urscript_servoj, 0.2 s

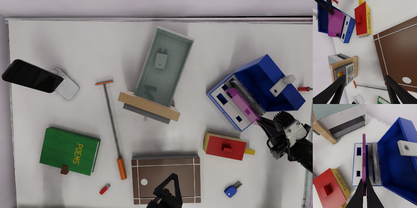R joints 5 104 69 -19 -24 -27, 446 -290 120, 50 46 -73, 65 -76 -3, 8. L joints -60 111 97 -42 -12 52, 278 -19 177, 44 -36 -82, -82 22 -54, 84. Camera 537 8 599, -8 2 -100, 0 -100 -2
servoj([0.0813, 1.8071, 1.1980, -0.3233, -0.4244, -0.4751]) # right
rq_move(234) # right
servoj([-1.0489, 1.9446, 1.6928, -0.7417, -0.2057, 0.9014]) # left
rq_move(29) # left

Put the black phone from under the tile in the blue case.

servoj([0.0811, 1.8124, 1.1755, -0.2526, -0.4246, -0.4754]) # right
rq_move(255) # right
rq_move(27) # left
